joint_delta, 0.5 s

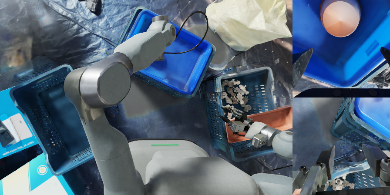R joints -69 -39 -23 140 19 11 8, 234 -254 377, 37 44 -81, 91 1 42, 45. L joints 133 76 -67 -78 2 -23 40, 580 101 324, 19 0 -98, -10 99 -2, 101. Camera 297 218 1253, 1 -11 -99, 0 -99 11

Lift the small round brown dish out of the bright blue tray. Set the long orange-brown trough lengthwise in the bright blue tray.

R518421256385427715564501 L509491459468461545569501
